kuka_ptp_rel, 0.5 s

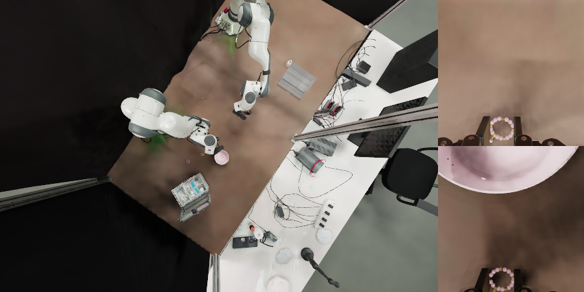R joints 15 13 -2 -151 0 164 33, 414 -432 15, 0 0 -100, -35 -94 0, 26. L joints -38 60 -22 -68 24 124 27, 474 -59 12, 0 0 -100, -100 0 0, 26. Camera 500 -452 1294, -2 3 -100, 82 57 0

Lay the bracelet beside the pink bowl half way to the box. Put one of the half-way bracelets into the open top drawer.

R: PTP_REL {A1 0.01, A2 -3.10, A3 -0.04, A4 -0.34, A5 -0.25, A6 -2.73, A7 0.18}
R: GRIP(0.2)
L: PTP_REL {A1 0.29, A2 -2.27, A3 -0.33, A4 -1.04, A5 -0.35, A6 -1.12, A7 0.09}
L: GRIP(0.0)
